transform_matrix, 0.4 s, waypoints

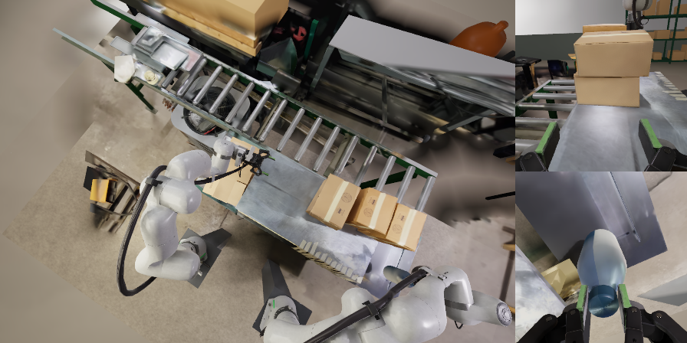R 497 -768 149, -6 2 -100, -42 -91 1, 34. L 625 153 160, 15 -99 0, -99 -15 0, 86. Camera 363 89 1219, 18 11 -98, 52 -85 0
right matrix: 0.907 -0.418 -0.057 0.497 -0.417 -0.909 0.019 -0.768 -0.060 0.006 -0.998 0.149; gripper: 0.034
left matrix: -0.001 -0.989 0.148 0.625 0.000 -0.148 -0.989 0.153 1.000 -0.001 0.000 0.160; gripper: 0.086

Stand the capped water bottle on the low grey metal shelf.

right matrix: 0.905 -0.424 -0.036 0.502 -0.424 -0.906 0.019 -0.773 -0.040 -0.002 -0.999 0.089; gripper: 0.000
left matrix: 0.001 -0.989 0.148 0.625 0.000 -0.148 -0.989 0.153 1.000 0.001 0.000 0.160; gripper: 0.085
